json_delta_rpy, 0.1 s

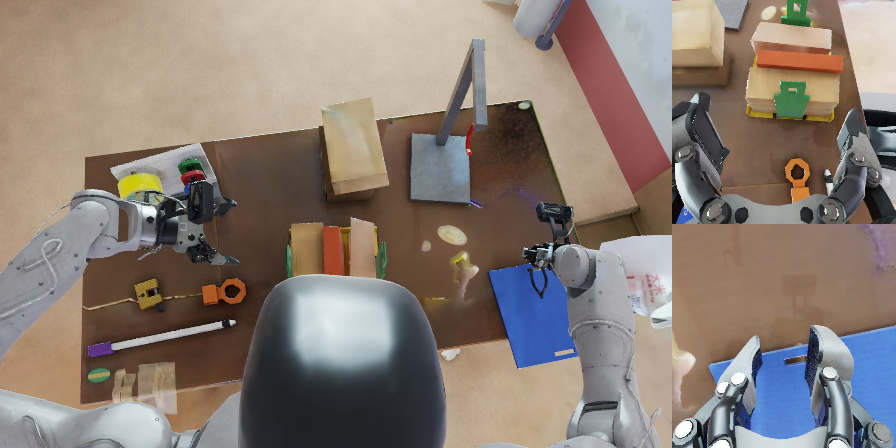R 497 -448 41, 42 12 -90, 3 -99 -12, 39. L 386 206 292, 18 -87 -46, -98 -21 0, 99. Camera 74 -3 1224, 35 2 -93, 10 -99 1

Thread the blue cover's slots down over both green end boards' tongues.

{"right": {"position": {"x": -12.2, "y": -2.3, "z": 3.2}, "rotation": {"roll": 3.4, "pitch": -0.1, "yaw": -1.7}, "grip": 0.35}, "left": {"grip": 0.83}}
